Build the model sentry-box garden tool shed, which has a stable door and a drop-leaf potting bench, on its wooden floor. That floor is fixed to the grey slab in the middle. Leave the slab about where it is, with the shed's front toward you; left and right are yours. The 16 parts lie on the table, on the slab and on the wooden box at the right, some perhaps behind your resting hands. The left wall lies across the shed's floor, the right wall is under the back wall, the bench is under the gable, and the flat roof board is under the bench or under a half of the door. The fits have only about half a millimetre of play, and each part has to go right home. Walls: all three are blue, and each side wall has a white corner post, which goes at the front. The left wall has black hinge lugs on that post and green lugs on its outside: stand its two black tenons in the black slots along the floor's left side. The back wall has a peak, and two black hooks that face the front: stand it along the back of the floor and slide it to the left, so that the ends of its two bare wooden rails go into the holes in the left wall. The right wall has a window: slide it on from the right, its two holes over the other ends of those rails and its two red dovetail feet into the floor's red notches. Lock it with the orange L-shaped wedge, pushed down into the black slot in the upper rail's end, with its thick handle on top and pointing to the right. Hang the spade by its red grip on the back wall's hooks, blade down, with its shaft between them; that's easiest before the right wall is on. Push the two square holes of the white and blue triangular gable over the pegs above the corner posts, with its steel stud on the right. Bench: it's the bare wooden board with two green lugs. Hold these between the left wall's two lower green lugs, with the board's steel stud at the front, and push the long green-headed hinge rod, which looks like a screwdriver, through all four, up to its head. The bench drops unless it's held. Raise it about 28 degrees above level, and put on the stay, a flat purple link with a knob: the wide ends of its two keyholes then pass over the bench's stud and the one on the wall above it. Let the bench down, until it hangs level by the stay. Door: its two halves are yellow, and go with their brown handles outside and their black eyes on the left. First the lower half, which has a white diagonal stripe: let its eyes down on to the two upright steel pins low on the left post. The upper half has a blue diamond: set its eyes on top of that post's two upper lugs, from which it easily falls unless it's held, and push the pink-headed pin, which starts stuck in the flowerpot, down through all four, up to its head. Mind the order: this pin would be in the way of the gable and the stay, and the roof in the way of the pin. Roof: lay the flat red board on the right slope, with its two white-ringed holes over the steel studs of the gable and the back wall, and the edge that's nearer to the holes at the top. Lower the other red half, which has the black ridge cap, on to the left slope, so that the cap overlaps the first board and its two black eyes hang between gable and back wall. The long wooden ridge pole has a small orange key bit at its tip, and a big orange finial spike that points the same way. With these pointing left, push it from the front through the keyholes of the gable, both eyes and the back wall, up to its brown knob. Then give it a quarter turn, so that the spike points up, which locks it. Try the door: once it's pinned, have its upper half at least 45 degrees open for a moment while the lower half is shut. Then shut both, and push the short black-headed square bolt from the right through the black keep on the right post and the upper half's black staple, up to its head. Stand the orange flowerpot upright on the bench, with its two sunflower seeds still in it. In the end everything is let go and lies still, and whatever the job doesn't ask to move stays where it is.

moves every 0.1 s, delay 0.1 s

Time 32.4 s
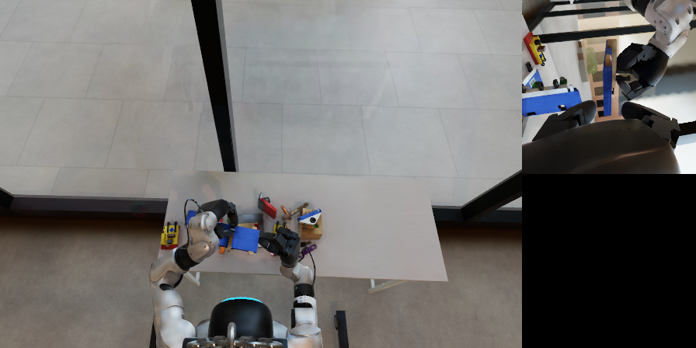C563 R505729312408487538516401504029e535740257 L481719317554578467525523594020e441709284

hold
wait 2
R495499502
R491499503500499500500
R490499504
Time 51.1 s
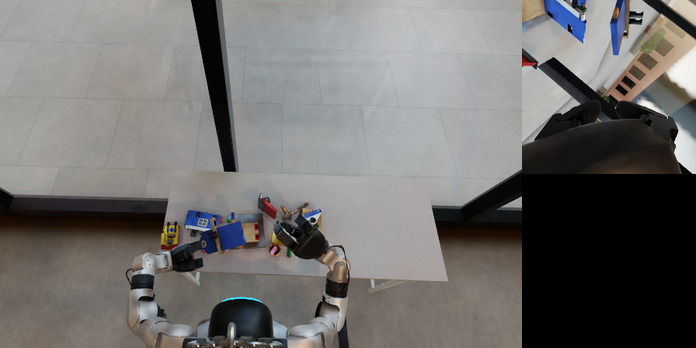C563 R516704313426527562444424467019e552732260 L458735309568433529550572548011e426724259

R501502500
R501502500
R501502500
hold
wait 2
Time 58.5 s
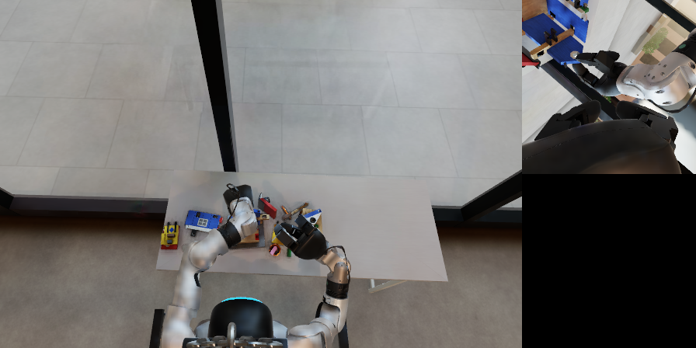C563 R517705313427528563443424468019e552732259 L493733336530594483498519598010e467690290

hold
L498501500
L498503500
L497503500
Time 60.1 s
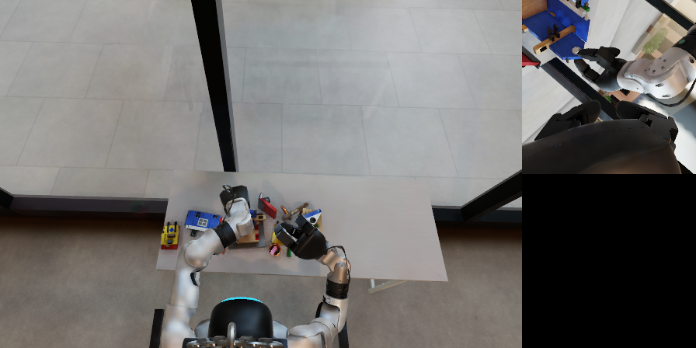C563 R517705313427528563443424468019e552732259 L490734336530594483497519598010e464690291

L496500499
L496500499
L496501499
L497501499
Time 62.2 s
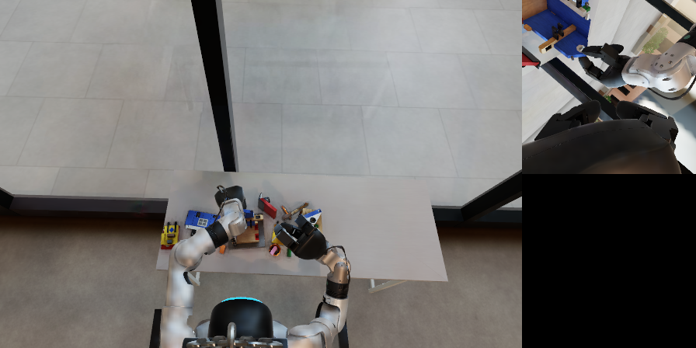C563 R517705313427528563443424468019e552732259 L487734336533593484498517598010e459690291

L498500499
L497500499
L497500499
L498500499
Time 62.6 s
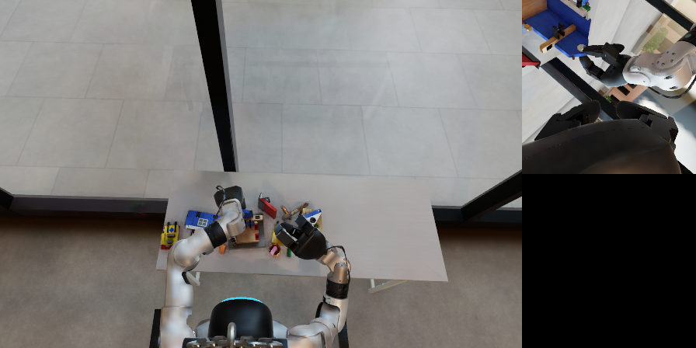C563 R517705313427528563443424468019e552732259 L487734336533593484500517599010e458690291

L498501499
L498501499
L498500499
L498500499
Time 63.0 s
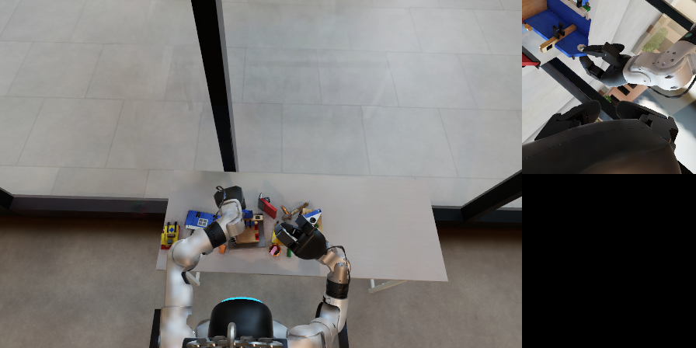C563 R517705313427528563443424468019e552732259 L487734336533593484500517599010e457690291

L498501500
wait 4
L500500500499499501520
L502500500499499501520
L501500500500499501516
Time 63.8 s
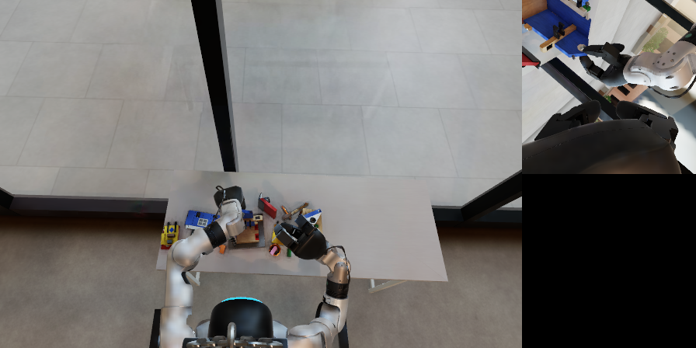C563 R517705313427528563443424468019e552732259 L486734335533593483498519598012e457690291

L506498502502502499510
L506497502502503499508
L506497501502503499506
L505495502502503499506
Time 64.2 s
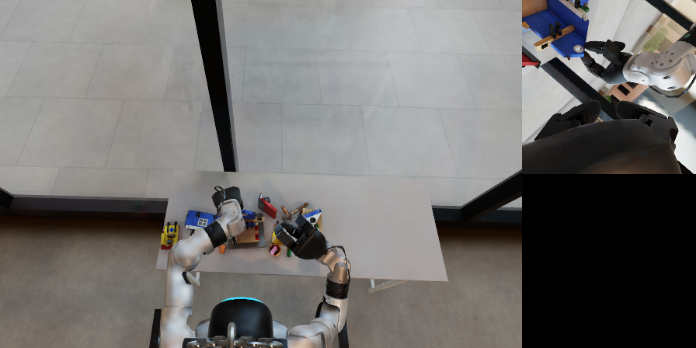C563 R517705313427528563443424468019e552732259 L485735335532593483496520598019e458690291

L504492502502503499505
L502488503502503499505
L501485503502503499505
L500484503502503499505
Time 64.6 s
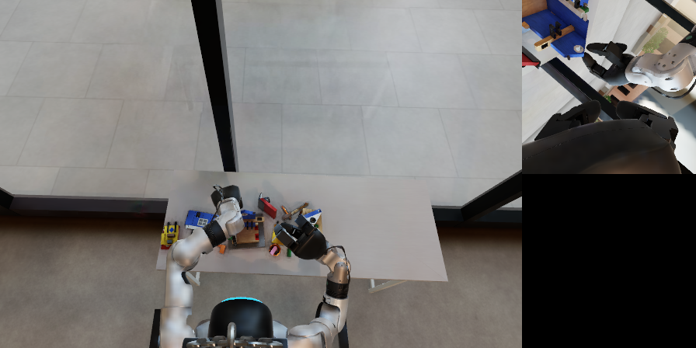C563 R517705313427528563443424468019e552732259 L484733336533593483495519598020e457689291

L500483503502503499500
L502488503
L503493502
L504496502
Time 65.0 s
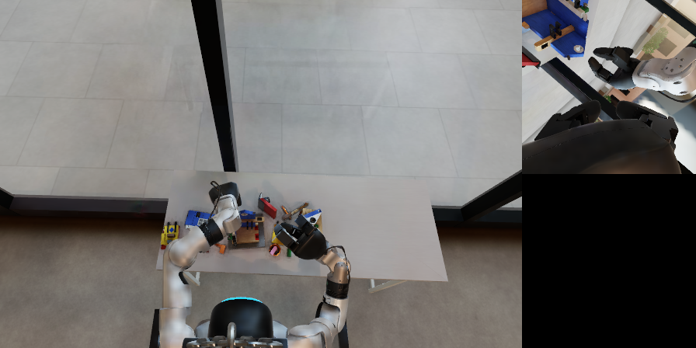C563 R517705313427528563443424468019e552732259 L484729336534593483497519598021e456686291

L503496502
L503496502
L503496502
L503497502
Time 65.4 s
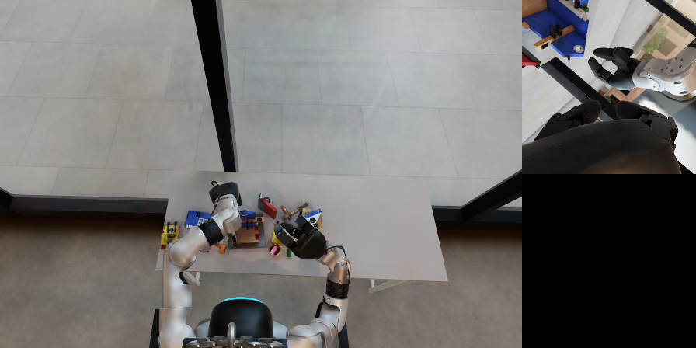C563 R517705313427528563443424468019e552732259 L484729336534593483498519598021e456686291

L502498501
hold
hold
hold
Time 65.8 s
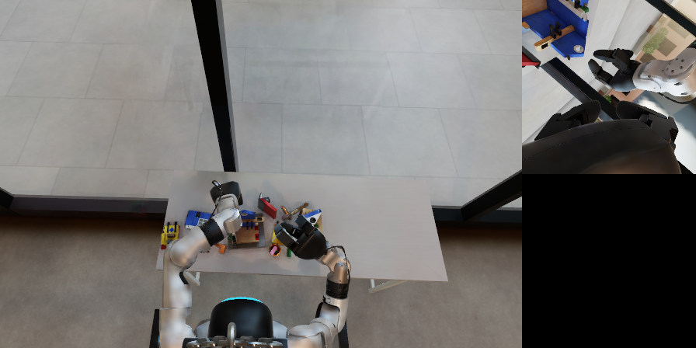C563 R517705313427528563443424468019e552732259 L485728337533593484499518598021e455686290

hold
L486503496501500502500
L471506492502500504500
L465509489502501504500
L469513485501502504500
L471515485501502504500
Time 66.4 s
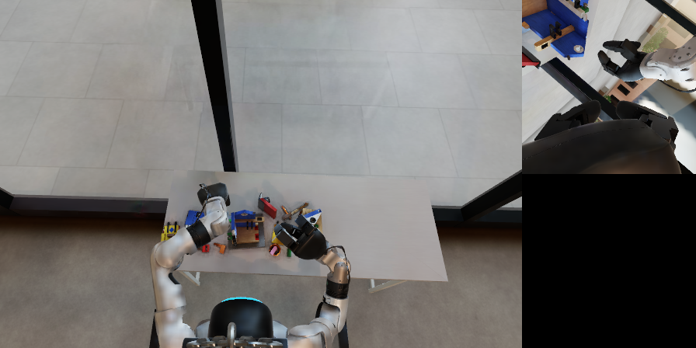C563 R517705313427528563443424468019e552732259 L474729335529595488496514599021e447686289

L470517485501502504500
L470519484502502505500
L470522484502502506500
L472522484503502506500
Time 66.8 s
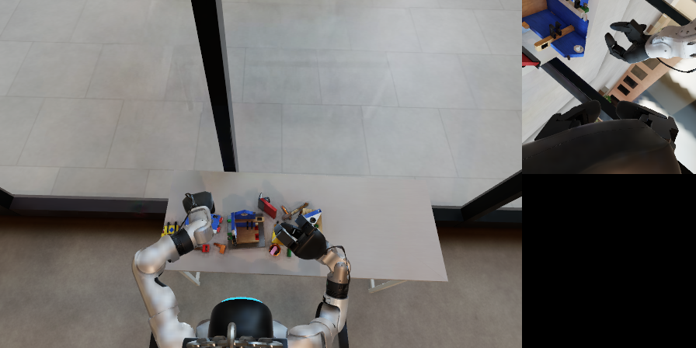C563 R517705313427528563443424468019e552732259 L461735331523597490496512599021e437688285

L474524484503503506500
L475526484504503506500
L477528484504502506500
L482531484504502506500
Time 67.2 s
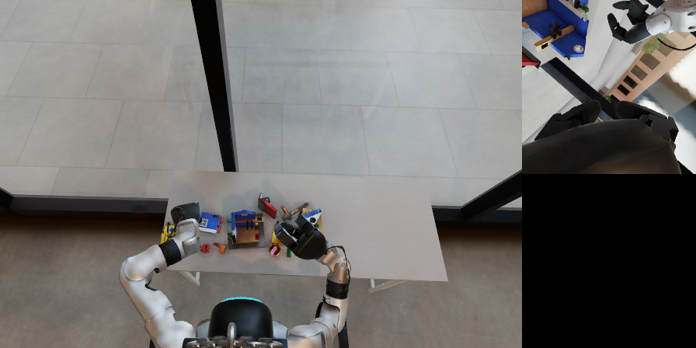C563 R517705313427528563443424468019e552732259 L451743326515599493496508600021e430692281

L485533485503502507500
L487533485503502507500
L490531487503501506500e496527491
L494528488503501504500e498527491
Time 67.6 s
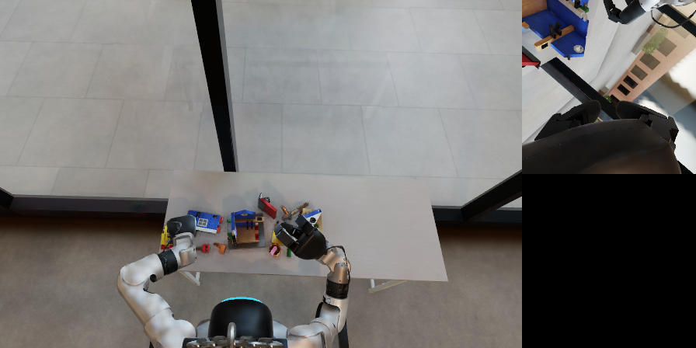C563 R517705313427528563443424468019e552732259 L445755320507600496498504600021e427699278

L498522493504501503500
L499516497504500503500
L499511497
L500510497
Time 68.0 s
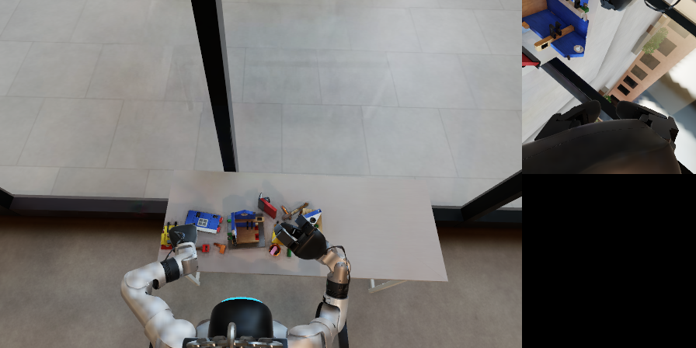C563 R517705313427528563443424468019e552732259 L444762317503600499500501600021e427706276

L501510496
L501512495500500500500
L501511496
L502510496
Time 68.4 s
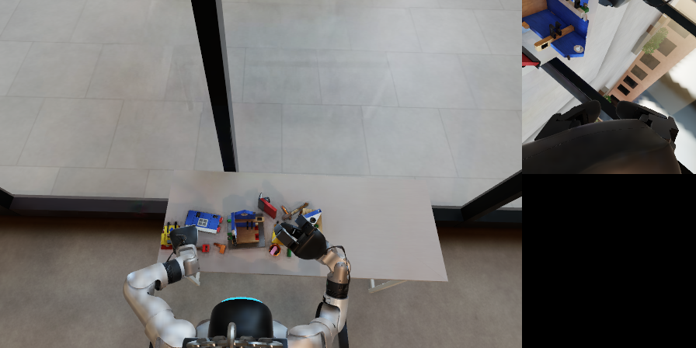C563 R517705313427528563443424468019e552732259 L444765317502600500499500600021e428708276

L502511496500500501500
L502511495
L501508495
L499505495
